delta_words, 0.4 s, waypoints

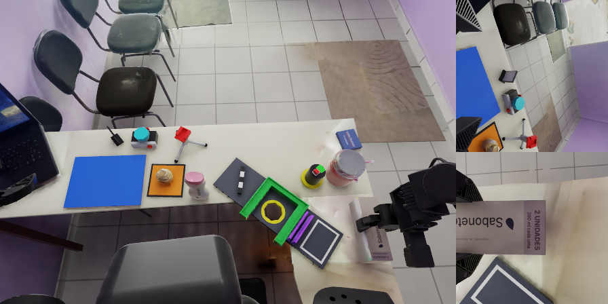R 427 837 163, 0 100 -1, -100 0 1, 54. L -520 640 276, 29 58 76, 93 0 -36, 103. Camera 919, 0 89 45, 100 0 0

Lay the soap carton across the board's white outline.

R up 2 away 2 tipaway 1 close 40
